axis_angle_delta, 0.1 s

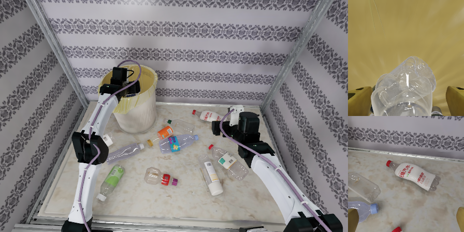R 422 -248 246, 87 12 -48, 14 -99 1, 92. L 669 232 218, 81 0 -58, 10 -99 13, 72. Camera -65 -26 848, 65 1 -76, 3 -100 1

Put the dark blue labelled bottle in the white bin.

right position: 0.0 0.0 0.0; rotation: 0.36 -0.89 -0.28 0.1; gripper: 9.3
left position: -0.2 0.0 2.7; rotation: -0.04 -1.00 0.00 3.0; gripper: 7.4
